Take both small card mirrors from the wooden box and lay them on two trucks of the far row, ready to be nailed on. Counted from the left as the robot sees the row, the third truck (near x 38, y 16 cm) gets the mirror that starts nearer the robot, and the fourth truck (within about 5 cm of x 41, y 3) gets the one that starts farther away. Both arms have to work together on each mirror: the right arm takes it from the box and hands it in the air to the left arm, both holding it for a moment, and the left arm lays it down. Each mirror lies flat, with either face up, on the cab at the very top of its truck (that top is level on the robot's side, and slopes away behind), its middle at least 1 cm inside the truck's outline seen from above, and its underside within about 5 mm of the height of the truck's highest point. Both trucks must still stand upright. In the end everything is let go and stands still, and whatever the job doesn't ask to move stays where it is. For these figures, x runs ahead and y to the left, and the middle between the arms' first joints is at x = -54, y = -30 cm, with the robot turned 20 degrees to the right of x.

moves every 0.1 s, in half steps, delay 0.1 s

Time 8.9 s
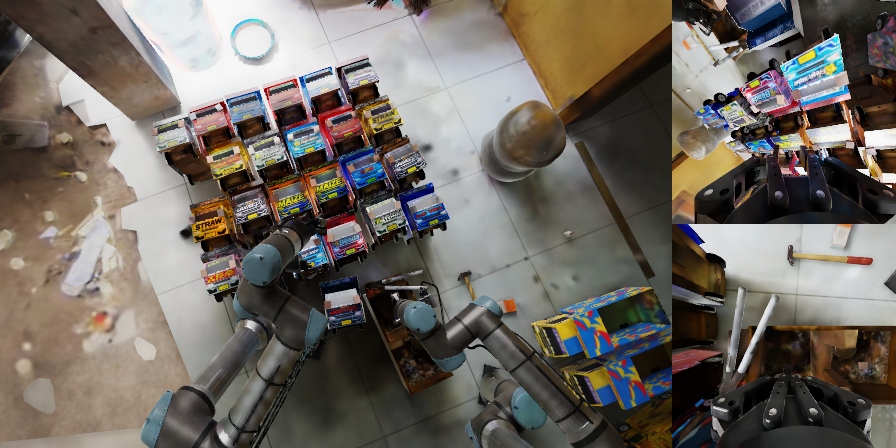C578 R553815240498600500542501409000 L485750307530581550405527512037

R500558498499494496535
R499586496499492496535
R499614496499494496528
R500632498500494498513
R502624498
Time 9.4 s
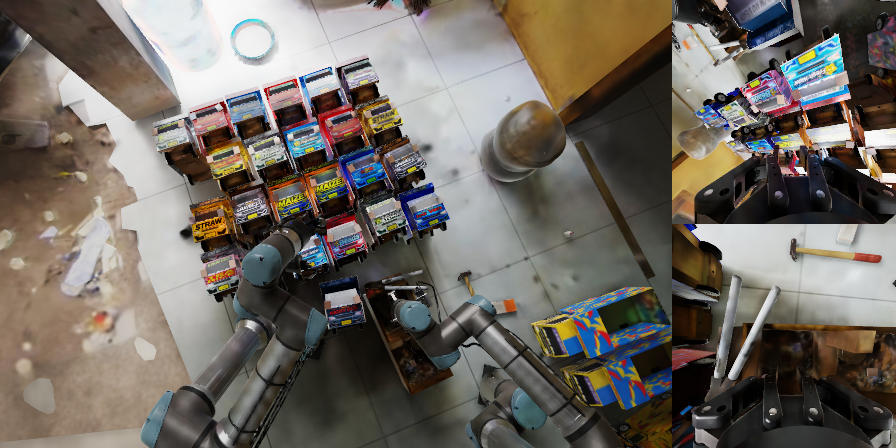C578 R552824240499600500544500410035 L485750307530581550405527512037

R502610498
R502586498
R502568498
R502550498
R502540498
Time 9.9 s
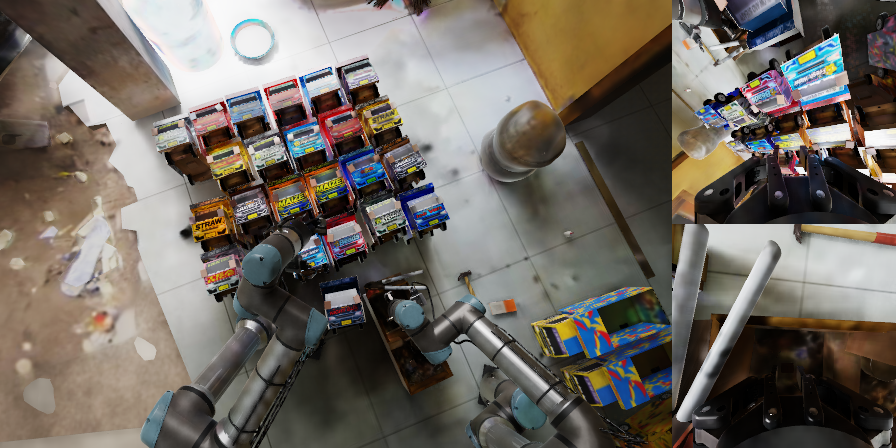C578 R552839239500600500546500411035 L485750307530581550405527512037

R502528500
R502520500
R502514500
R502510500
R502508500
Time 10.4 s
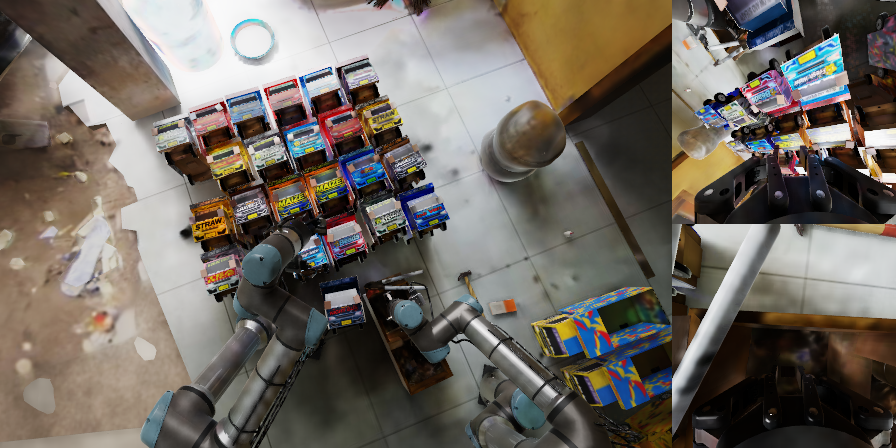C578 R552843239500600500546500411035 L485750307530581550405527512037

R502506500
R502504500
hold
hold
hold
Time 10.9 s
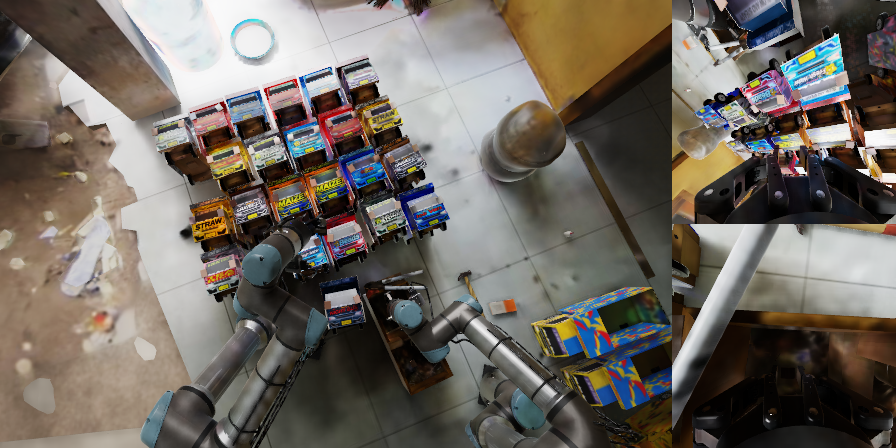C578 R552844239500600500546500411035 L485750307530581550405527512037

hold
hold
hold
R500500500
hold
hold
hold
hold
R500502500
hold
hold
hold
hold
hold
R500502500
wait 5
R500498498
R500496498
R500496498
R500496498
R500496498
R500496498
R500496500
R498496500
R498496500
R498496500
hold
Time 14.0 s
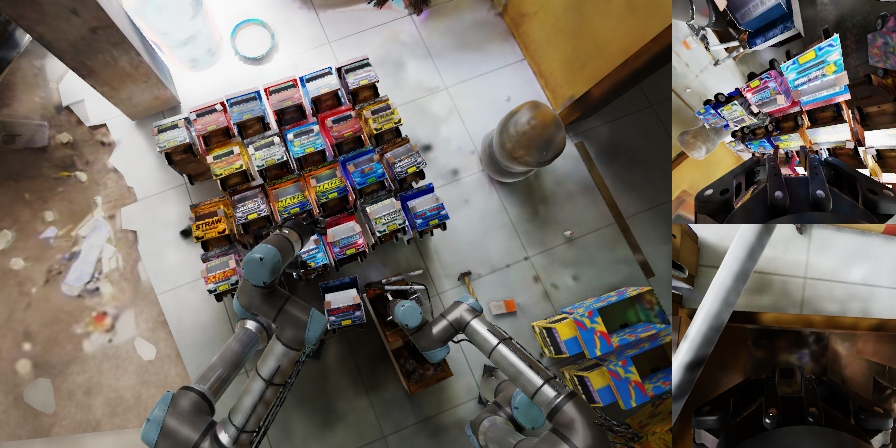C578 R553844239500600500546500411035 L485750307530581550405527512037

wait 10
R500502500
R500504500
hold
hold
hold
hold
hold
hold
hold
hold
hold
R500498500
hold
hold
hold
hold
hold
hold
hold
R500498502
R500498502
hold
hold
hold
hold
R500500500500502500465
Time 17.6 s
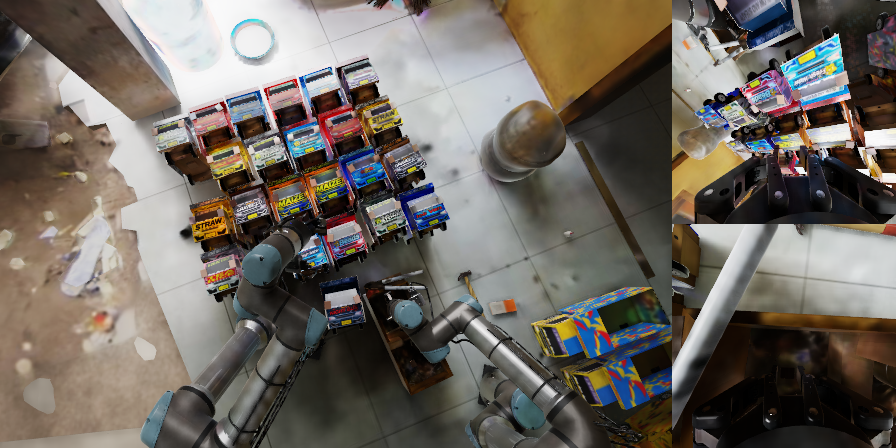C578 R552843239500600500546500411035 L485750307530581550405527512037

R500500500500502500465
R500500498500502500465
hold
R500500498500500500473
R500500498500500500478
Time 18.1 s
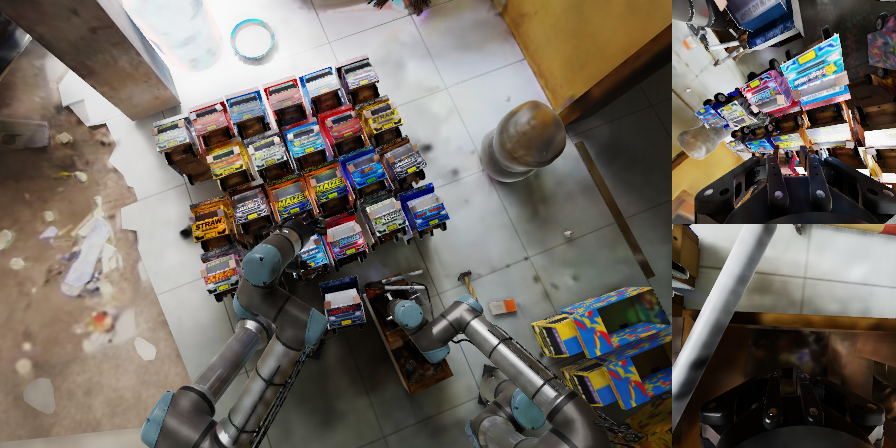C578 R552843239500600500545500411022 L485750307530581550405527512037

R500500500500500500478
R500500500500500500478
R500496500
R500492500
R500488500
R500486500
R498488500
R498490500
R498494500
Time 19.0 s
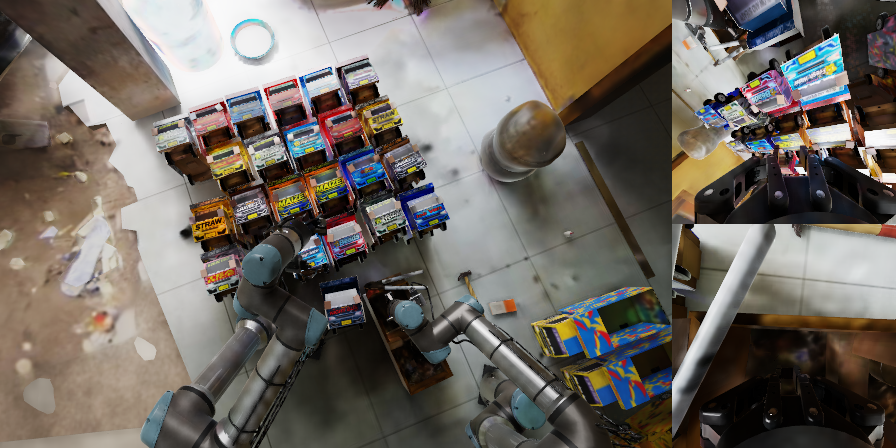C578 R553842239500600500545500411023 L485750307530581550405527512037

R500496502
hold
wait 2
R500476502 L504496499499498496500
R500454502 L510492499499498490500
R500410500 L522486499498494482500
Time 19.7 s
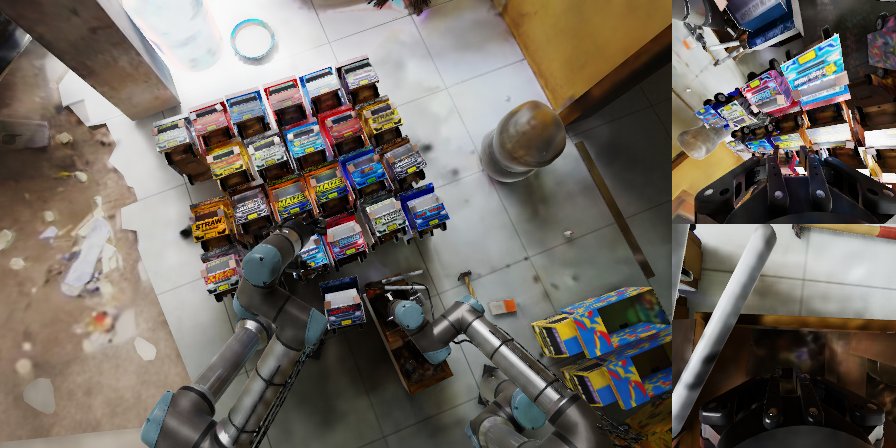C578 R552841239500600500545500411023 L485749307530581550405528512037

R500374500 L532480498498490472500
R500334500 L544474498497488464500
R500304500502502502490 L552468497496486458500
R500312500506518517490 L558462496493486452500
R498326502510534531490 L562460495493486450500
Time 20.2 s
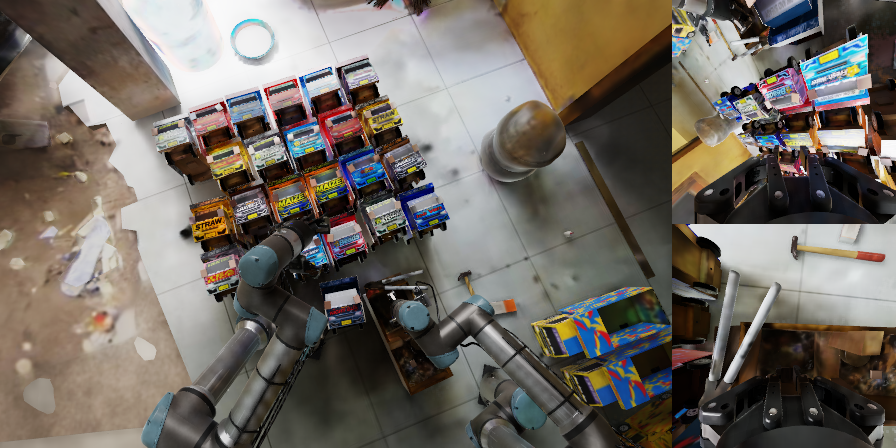C578 R552821240499600500545501411023 L490746307539577551409541507037

R499350506514548546490 L564458495493488448500
R497366510516558556490 L566458495491490447500
R498378516517562562490 L568456497491492447500
R499384520517562566490 L570456496491494447500
R500386528516562569490 L574454496491498447500
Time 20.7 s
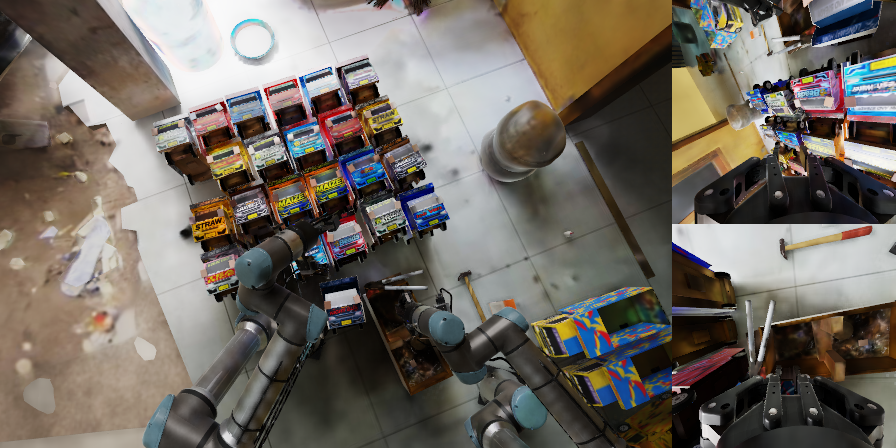C578 R552798241477597511520515403023 L500740306555566551423564500037

R501388534516560571490 L576452494491500447500
R500388542514558573490 L578452493489504447500
R501386548514556575490 L580450493489506447500
R504386556515552577490 L582450491489510447500
R505384564515548579490 L583450490489514449500
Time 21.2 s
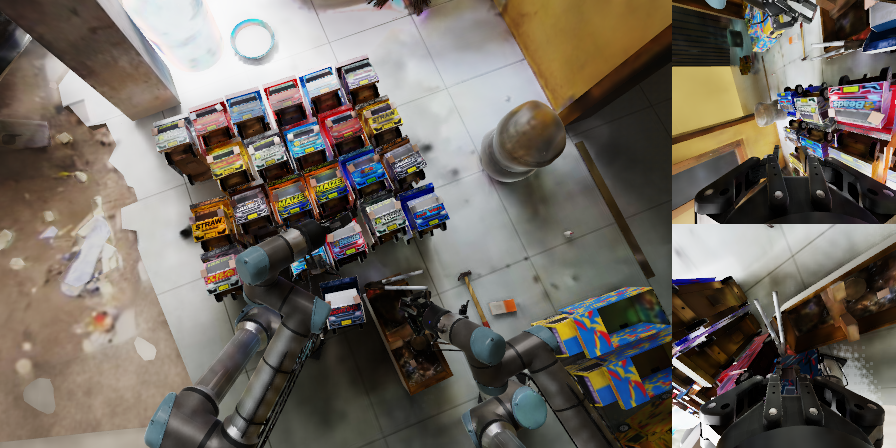C578 R552781247450581530482524405023 L511733306572551548444583496037

R506382574515544583490 L587454486489520451500
R507380582516540585490 L591456483489524453500
R508374590518532586490 L594462479492528455500
R511370595518526588490 L595464475492532457500
R513362605520514588490 L597472468495536460500
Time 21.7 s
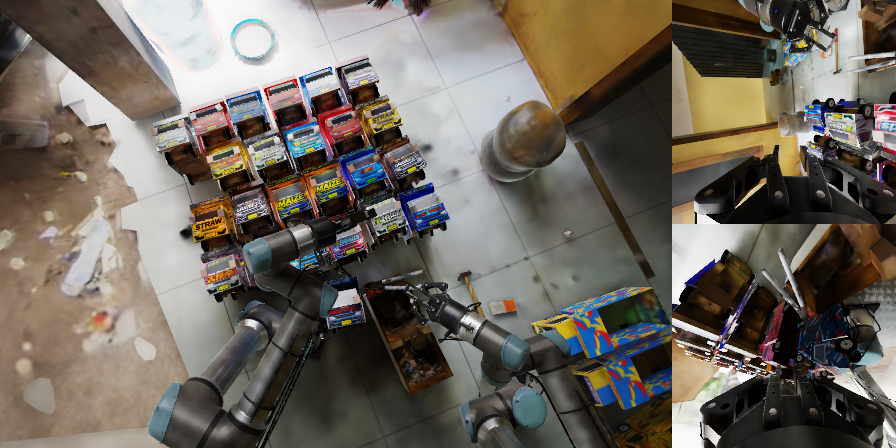C578 R552762259430551550451516414023 L525726304587532538467594496037

R514354613522504588490 L596476467497540462500
R516354613523492582490 L590484465500540468500
R515354611524484573490 L584488464502540471500
R514370599520478558490 L572494466505536477500
R512388589518474546490 L562496469506532483500
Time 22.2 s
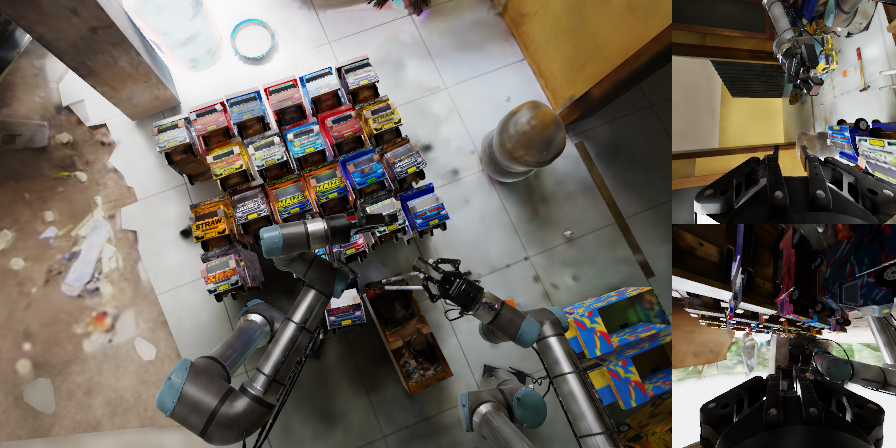C578 R554739276417510555445502417023 L539722299597515519485599499037

R510410573514478530490 L551498473506524487500
R508428561511482521490 L543500478507520491500
R507448548506488511490 L534500481505512493500
R505460536503492506490 L528500486503508495500
R503476524 L519498489
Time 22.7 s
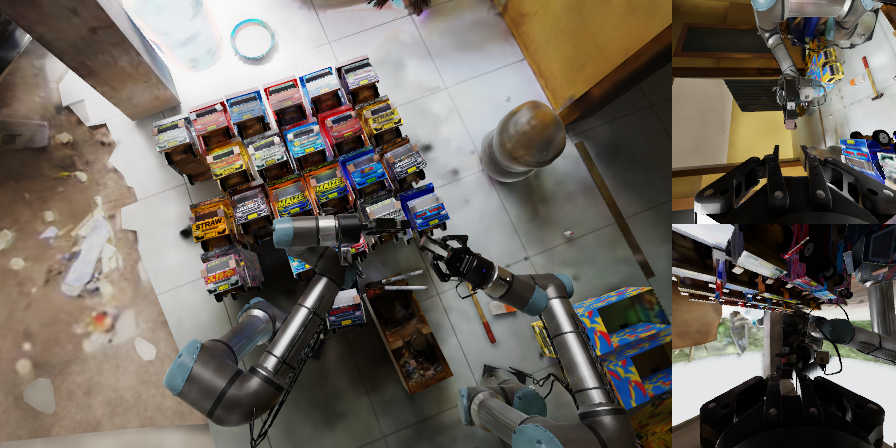C578 R555725287412492546454500411023 L546722296599508508491600504037

R502486514 L513500494
R501494508 L508500497
R501498506 L504500497
hold
hold
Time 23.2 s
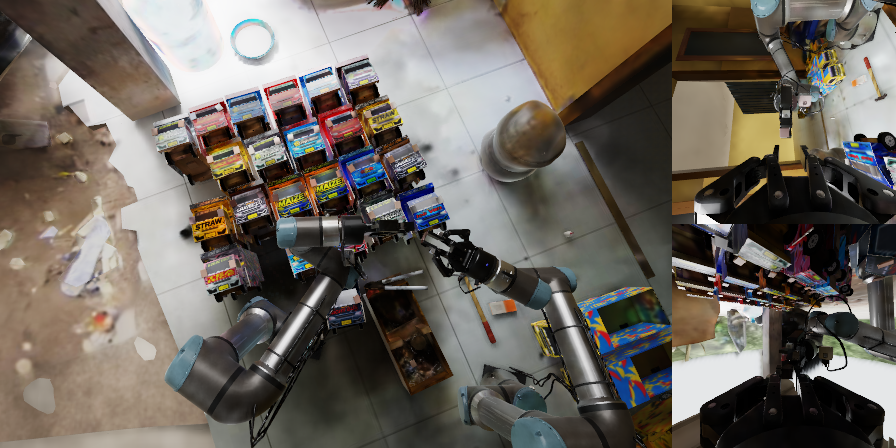C578 R556722289411492545455500411023 L548722295600507506492600504037

hold
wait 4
L509496495
L519492491
L526490486
L534490483
